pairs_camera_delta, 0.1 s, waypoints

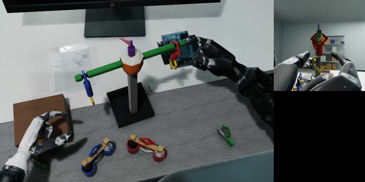R 147 -103 759, -82 4 -57, -35 -83 43, 40, tips 3 84 174, 5 147 186, -7 91 119, -27 92 121, -46 95 119. L -178 88 765, 93 -22 28, -32 -87 37, 44, tips 14 98 165, 16 164 170, 22 103 108, 41 105 108, 58 110 104. Camera 868, 0 -48 -88

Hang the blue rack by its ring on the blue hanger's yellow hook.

R: position x=+0 y=+0 z=+0 rotation rx=+0.2 ry=-0.4 rz=-0.3 grip=+5 thumb thumb_x=+0 thumb_y=+1 thumb_z=+0 index index_x=+0 index_y=-1 index_z=+0 | L: position x=+0 y=+84 z=+27 rotation rx=-9.8 ry=-19.8 rz=+19.6 grip=+6 thumb thumb_x=+0 thumb_y=+1 thumb_z=+0 index index_x=+0 index_y=-1 index_z=+0
